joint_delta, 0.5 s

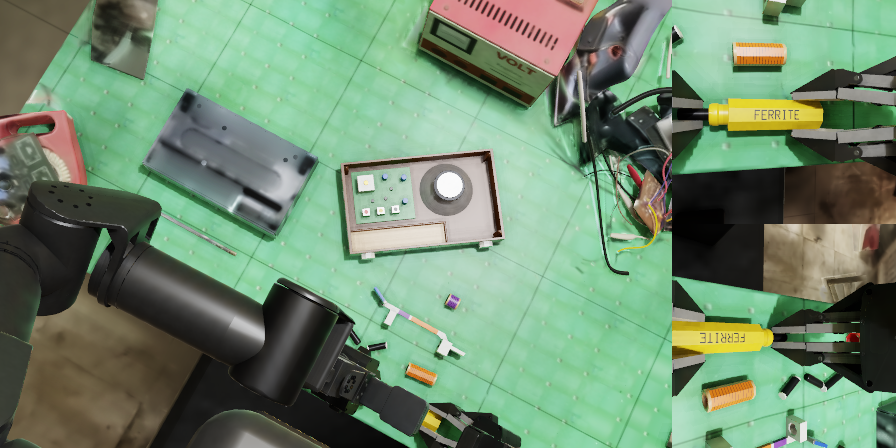R joints -23 -63 90 -102 -15 -5 18, 168 -143 21, -1 71 -71, 100 1 0, 25. L joints -31 28 -90 -115 27 66 -1, 166 -36 19, 1 -38 -93, -100 -1 0, 10. Camera 202 35 1059, 14 8 -99, 48 -88 0

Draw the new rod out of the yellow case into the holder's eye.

R500500500500500500500475 L489579484456493463489490
